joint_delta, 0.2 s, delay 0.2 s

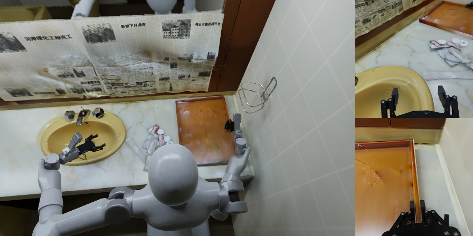R joints 0 3 28 -95 -14 31 32, 519 -383 39, 88 -1 -48, 2 -100 5, 10. L joints 41 74 -26 -81 -58 -7 -63, 380 423 166, 59 -68 -43, -76 -65 0, 71. Camera -104 1 1320, 46 -3 -89, -6 -100 0

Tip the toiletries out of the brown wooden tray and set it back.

R506534488554560485481522
